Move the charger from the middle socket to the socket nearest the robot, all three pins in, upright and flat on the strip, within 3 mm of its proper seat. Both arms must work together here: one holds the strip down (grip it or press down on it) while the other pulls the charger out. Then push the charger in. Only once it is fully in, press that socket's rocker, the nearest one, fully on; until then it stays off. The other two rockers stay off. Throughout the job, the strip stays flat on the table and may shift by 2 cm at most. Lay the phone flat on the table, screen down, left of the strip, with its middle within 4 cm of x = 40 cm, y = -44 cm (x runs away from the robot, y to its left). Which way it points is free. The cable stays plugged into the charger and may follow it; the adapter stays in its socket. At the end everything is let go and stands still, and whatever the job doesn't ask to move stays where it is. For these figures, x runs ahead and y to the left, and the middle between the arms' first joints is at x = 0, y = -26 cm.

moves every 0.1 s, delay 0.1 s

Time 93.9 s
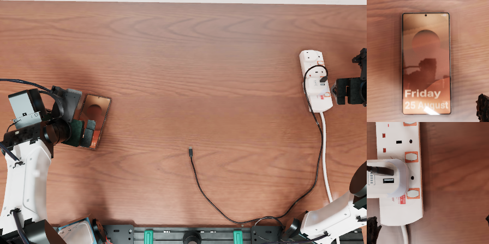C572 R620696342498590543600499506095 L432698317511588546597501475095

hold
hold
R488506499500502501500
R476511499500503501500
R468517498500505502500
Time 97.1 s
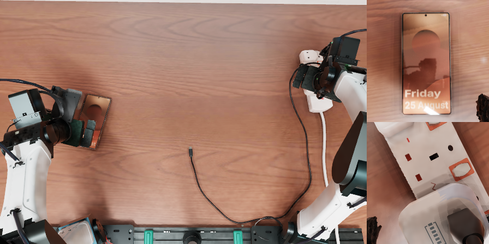C572 R602710352513592538593502464095 L432698317511588546597501475095

R499503498
R499503498
R499503498
R498503497
R498503497
R497503497499500501500
R496503496498499502500
R496502496498499502500
R496502497
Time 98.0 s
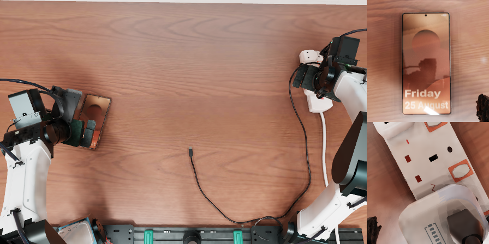C572 R602710352513592538593502464095 L432698317511588546597501475095

R496502497
R497502498
R497502498
R497502498
R497501498
R497501498
R497501499
R497501499
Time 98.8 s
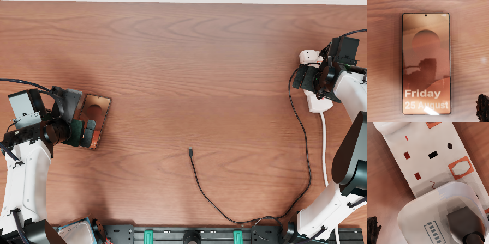C572 R602711352513592537593502464095 L432698317511588546597501475095

R497501499
R497500499
R497500499
R498500499
R498500499
R498500500
hold
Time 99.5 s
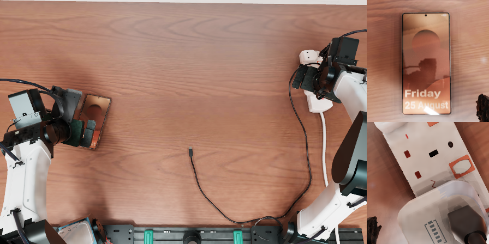C572 R602711352513592537593502464095 L432698317511588546597501475095

hold
hold
hold
hold
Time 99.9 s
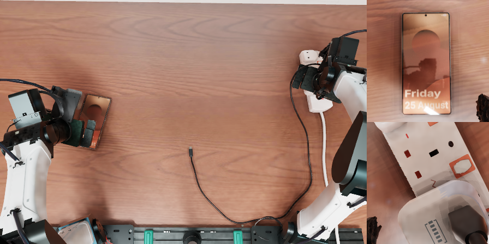C572 R601711352512592537593502464095 L432698317511588546597501475095

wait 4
R500501500
R499502500
R499504500499500500500
R499506500
R500510498498500501500
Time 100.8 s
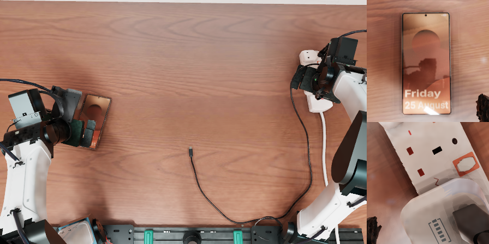C572 R601712351511593536593502465095 L432698317511588546597501475095

R500512497497500501500
R500515496496500501500
R500519494495500501500
R499519493495500501500
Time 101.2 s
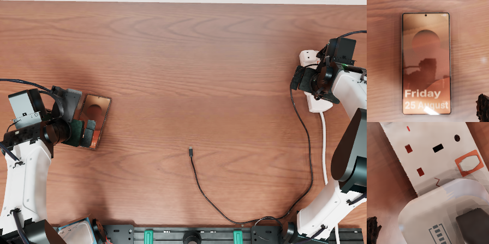C572 R601713352511593535593502465095 L432698317511588546597501475095

R499518493495500501500
R499518493495500502500
R499511495497500501500
R500504497499500501500
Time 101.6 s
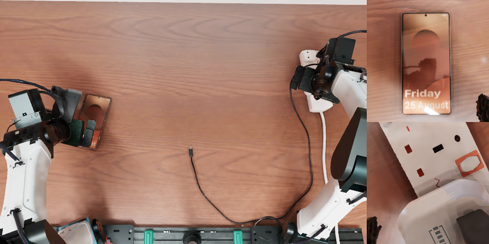C572 R601713352512593535593501465095 L432698317511588546597501475095

R500504497
R500504497
R500504497
R500504497
R500504497
R500504497
R500504497
R499504497
R499504497
R499504497
R499504497
R499504497
R498504497
R500485505504500499500
R503467512509500498500
R505462511510496497500
R507458509511491496500
R509453506512487495500
R511451501512485494500
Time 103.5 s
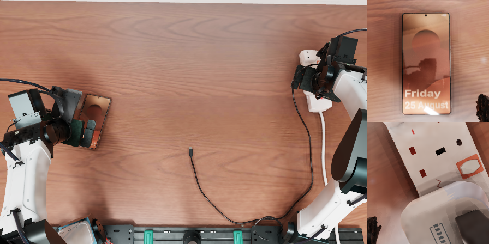C572 R601711352509592537595503469095 L432698317511588546597501475095

R514458491510484494500
R515466482508482494500
R518473478506481495500
R519477477504481495500
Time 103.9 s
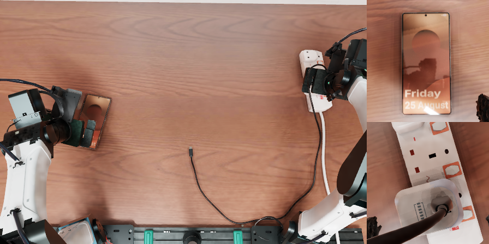C572 R605704349505590543599503483095 L432698317511588546597501475095

R521479482503484495500
R521479488503487496500
R520478494504490496500
R520476501505492495500
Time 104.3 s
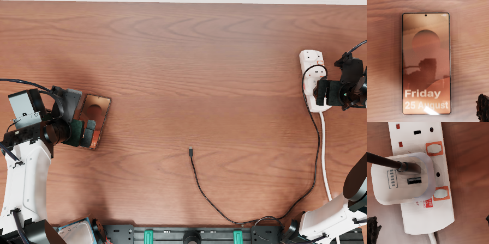C572 R611704341498591541600504497095 L432698317511588546597501475095

R519475506505494495500
R517478506504496495500
R516483505503497496500
R515487504502498497500
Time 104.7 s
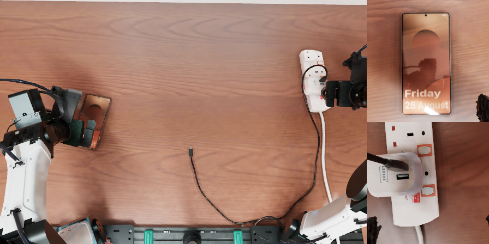C572 R615700341497591542600503502095 L432698317511588546597501475095

R515488503502498497500
R516487503503498497500
R514487504503499497500
R511488504503499497500
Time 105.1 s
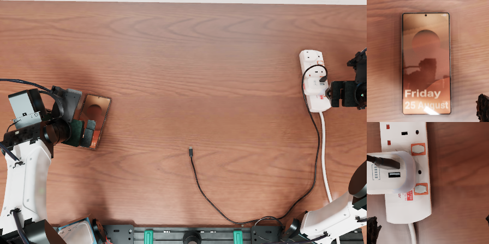C572 R617699340495591542600503504095 L432698317511588546597501475095

R508489505502499497500
R507489504502500497500
R507489504503500496500
R507489504503501496500
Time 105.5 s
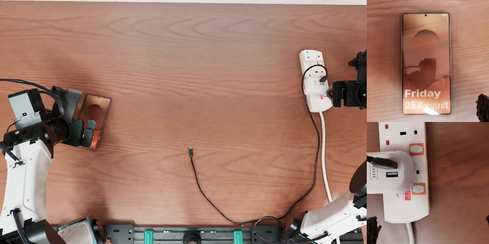C572 R618699340495591541600503505095 L432698317511588546597501475095

R507489504503501496500
R507489504503501497500
R507489504503501497500
R507489504503501496500
R507489504503501496500
R507489504503501497500
R507489504503501497500
R507489504503501496500
R508476504503501498500
R509463503503501500500
R511449505504501501500
R513444506506501502500
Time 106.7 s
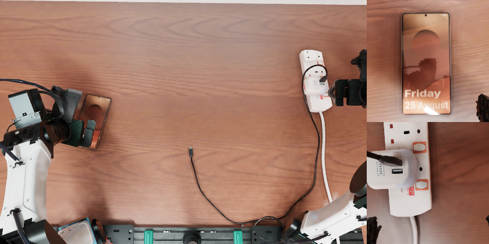C572 R618695339492592539600507504095 L432698317511588546597501475095

R511444507506501502500
R510446506506501503500
R508448505505501503500
R508450505505501503500
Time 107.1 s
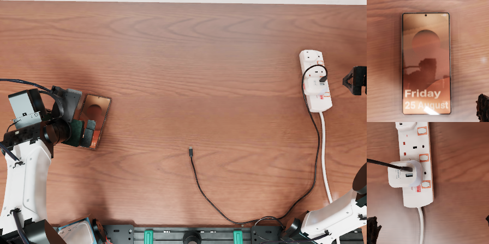C572 R619679340487591540599513503095 L432698317511588546597501475095

R504449504505501504500
R499449503505501506500
R498457503506501505500
R488463502507502507500
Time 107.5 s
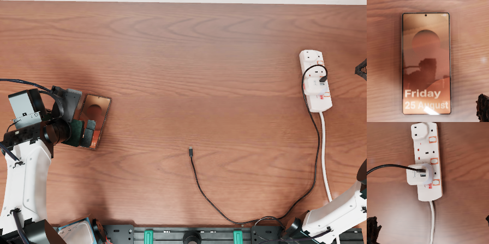C572 R619665340480589541598521502095 L432698317511588546597501475095

R477468499505503510500
R477472498504503510500
R471471499505504511500
R463471498505503512500
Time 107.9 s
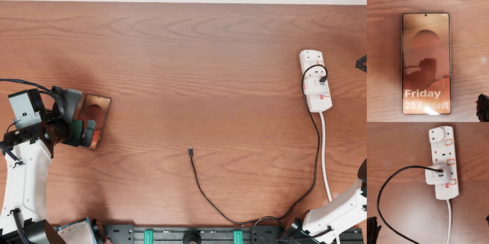C572 R614659339471586543595532500095 L432698317511588546597501475095

R458471496505503513500
R453469492505504514500
R451469491506504515500
R455470493506504514500
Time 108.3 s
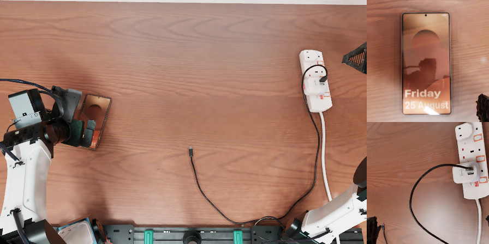C572 R602656339459580544589546498095 L432698317511588546597501475095

R455475496506504515500
R454481498505504516500
R459483497504504515500
R458487499503504516500
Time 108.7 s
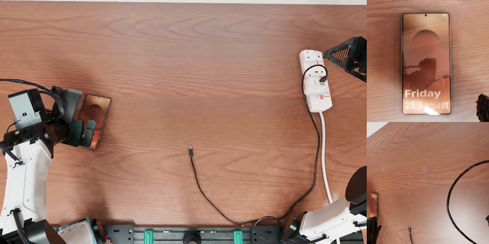C572 R588653339448571547580560497095 L432698317511588546597501475095

R457490502504504517500
R461491500503504516500
R461493500501504517500 L502505509501500500500
R460493502502504518500 L504510517502499501500
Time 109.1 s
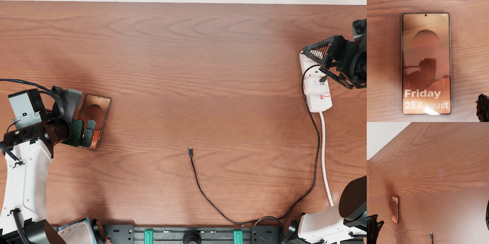C572 R577656342439561551569572497095 L432698317511588547597501475095

R463493500501504516500 L505513517
R461494499499504518500 L507516516500498500500
R460495501500504519500 L506518518
R464495499499504517500 L505518514499497499500
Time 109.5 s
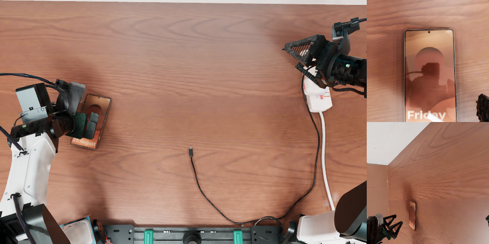C572 R566659346432549555557582499095 L433701324510586551597504474095

R464498497496504519500 L505518513499497499500
R464499500497504519500 L504516516500497500500
R467499498497504518500 L505517513499497500500
R468505498495504518500 L504517510499497500500
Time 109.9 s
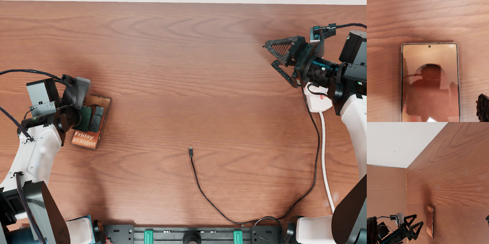C572 R554663349425535557543590501095 L435705330510585552597503475095

R469508501496505518500 L503514510500497500500
R471510501495504517500 L503515508
R476522503491505516500 L503515504
R482531506490506514500 L502514503
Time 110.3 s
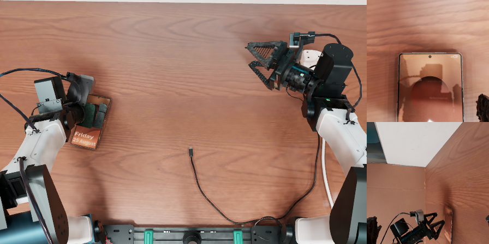C572 R543665350420519557527596505095 L435709334510584553597504476095

R483534507491506513500 L502513502
R483533508493506512500 L503513501
R483530509494506512500 L503511499
R485527509494506512500 L503509497
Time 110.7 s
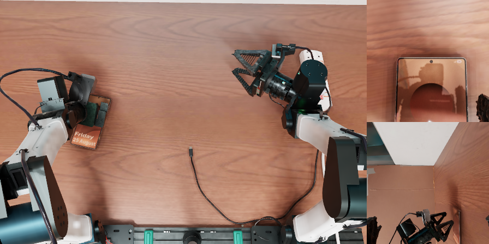C572 R535676351418510557514599502095 L435712336510584553597504476095

R487522509494507511500 L502507497
R490516508495507509500 L502507497
R493511508496506507500 L502506497
R496506508498506506500 L502506497
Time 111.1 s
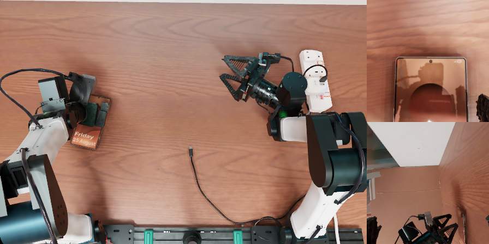C572 R530685352418505557505600498095 L435712336510584553597504476095

R498502507499506505500 L502506497
R499495507500505503500 L502506497
R501489506501505502500 L502506497
R502484506502505501500 L501505498
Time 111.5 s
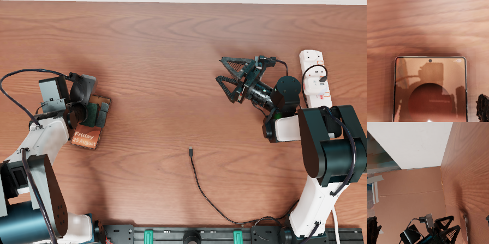C572 R529688353419503559501600495095 L436712335510585553597504477095

R502481505502504501500 L501504499
R501478505504504501500
R501475505506504501500
R501474505506504501500
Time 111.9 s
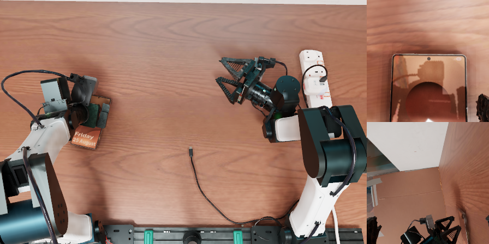C572 R529689353419506559501600492095 L436713335509585552597503477095

R501474505506504501500
R501474505506504501500
R501475505506504501500
R501475505507504501500
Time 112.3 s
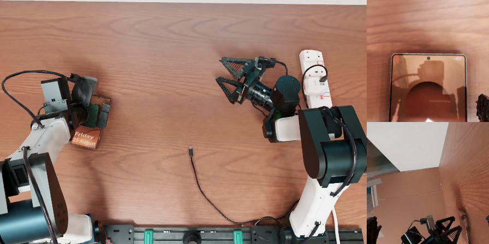C572 R529689353420506559501600491095 L436714335509585552597503477095

R501475505507503501500
R501475504506503501500
R501475504507503501500
R501475504507503501500
R501475504506503501500
R501475504506503501500
R501475504507503501500
R500500500500500500500
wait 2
R501497502
R501496502
R501496502
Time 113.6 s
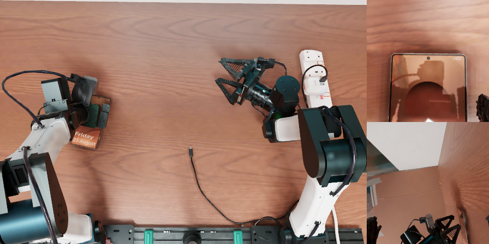C572 R528690353419506558501600491095 L436714335509585552597503477095

R502491503503503500500 L502502500500501499500
R502486505504504500500 L504505500499501498500
R503481506505504501500 L504510498497501497500
R503476506507505501500 L504513496496501497500
R503471508508506501500 L503513496496501497500
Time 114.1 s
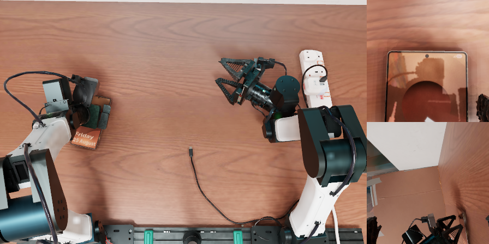C572 R528690353419506558501600490095 L436716334510586550597502477095

R504467508509506501500 L503511497497501497500
R503467507509505501500 L503506498498501498491
R502469506508504501500 L503502499499501498491
R502474506507504501500 L503500500500501498495
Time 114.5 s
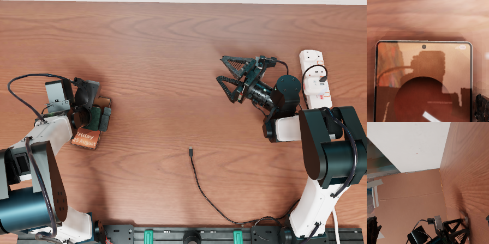C572 R529688353420505560501600492095 L436720333510588546597501477089

R501475506507504501500 L503500500
R501475505507504501500 L503500500
R501475505507504501500 L503500500
R501475505507503501500 L503500500500501498460
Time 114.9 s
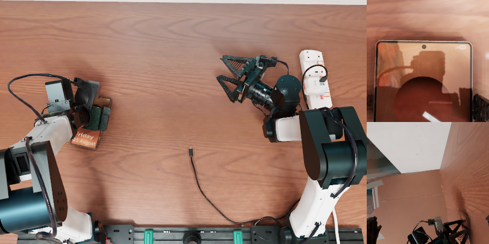C572 R529688354421505561501600492095 L436720333510588546597501477087

R501475504507503501500 L503500500500501498460
R501475504507503501500 L502500500500501499460
R501475504507503501500 L502500500500501499460
R501475504507503501500 L502500500500501499460
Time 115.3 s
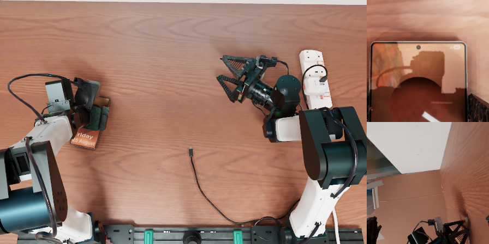C572 R529688354421505561501600492095 L437720333511588546597500477078

R501475504507503501500 L500488507504501499490
R500478504506502501500 L499477514507501500490
R500486503504502501500 L503462516507501498490
R500493503 L507448517508501496490
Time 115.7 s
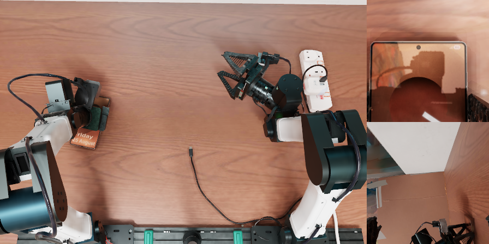C572 R529683354422502562500600497095 L437720333512588546597499477078

R500495503 L503448520510500498490
R500495502 L506446522511499497490
R500495502 L510450516507499494490
R499495502 L517453514505498490490
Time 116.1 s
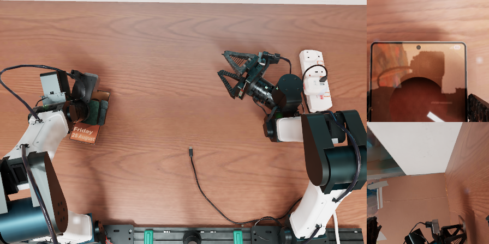C572 R530683355422502563500600497095 L439711334516588545597494477078

R500495502 L521452518506498487490
R500495502 L527457519505497483490
R500495501 L531461517504496480490
R500495502 L534467516501496477490
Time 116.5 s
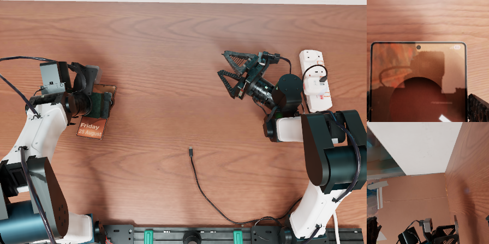C572 R530683355422502563500600497095 L446704336528586544596480479078

R500495501 L536472514499496475490
R500495502 L536471516499496475490
R500495502 L537469517499496475490
R500495502 L537464519501495474490
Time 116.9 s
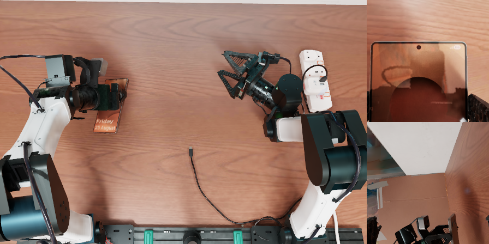C572 R530683355422502563500600497095 L457700338545579542589458484078

R500495502 L537461520501495474490
R500495502 L537461519500496474490
R500496501 L538462519500496473490
R500496501 L539465518500496473490
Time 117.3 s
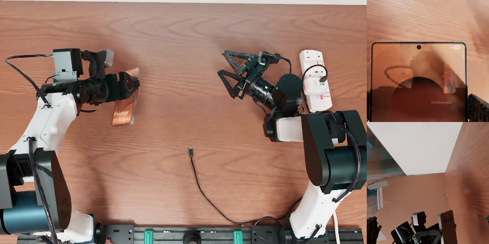C572 R530682355422501563500600497095 L468693343560567543577438488078

R500497501 L540469516498496473490
R500498501 L542477511495497473490
R500498501 L542486508492497473490
R500498501 L542491506490497473490
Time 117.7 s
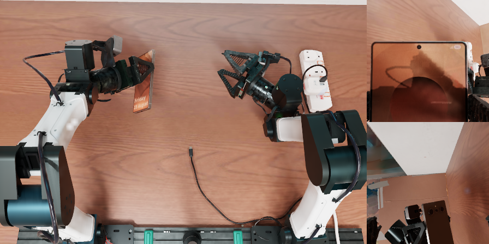C572 R530682355422501563499600498095 L480686350573548548560421486078

R499498501 L541492507489497473490
R500498501 L539487508488497474490
L537483511488497474490
L525484508489497481490
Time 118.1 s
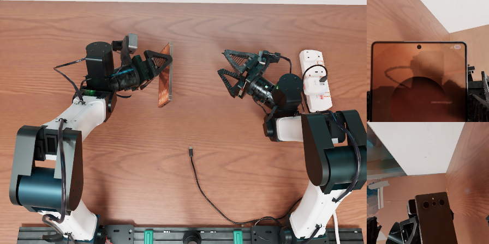C572 R530682355423501563499600498095 L494683355583528548538408488078

L525485510489497481490
L527481514493496481490
L522483513494496484490
L521486514493495485490
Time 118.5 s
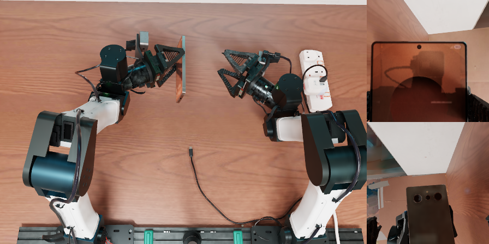C572 R530682355423501563499600498095 L504682356587515547520402495078

L518482517497494486490
L517481519498494486490
L515482518499494488490
L507485514500494491490
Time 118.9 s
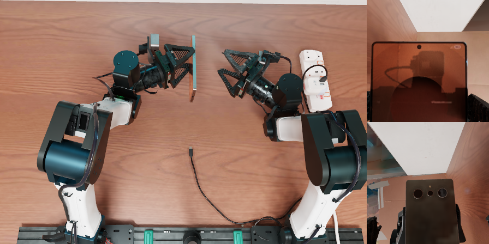C572 R529682355423501563499600498095 L511682358588507546507400501078

L501487511501494494490
L498489509502495497490
L498492508503495498490
L498494506503496498490
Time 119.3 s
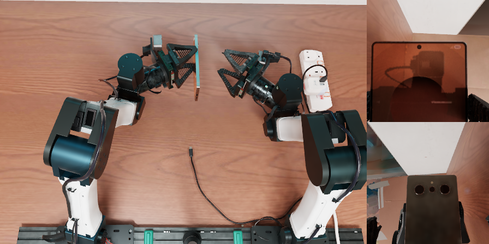C572 R529682355423501563499600498095 L513683358588504548503400504078

L498497504503496498490
L498497504502496499490
L498495504502496499490
L498492505503496499490
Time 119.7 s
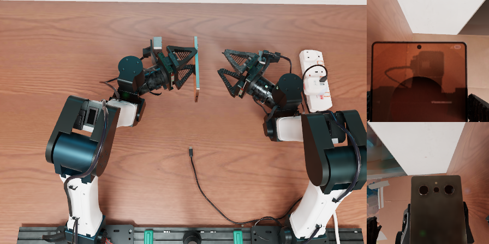C572 R529682355423501563499600498095 L513684358588503548502400503078

L498490506503496499490
L498490506503496499490
L498490506503496499490
L498490506503496499490
L498490506503496499490
L498490506503496499490
L499490505503497499490
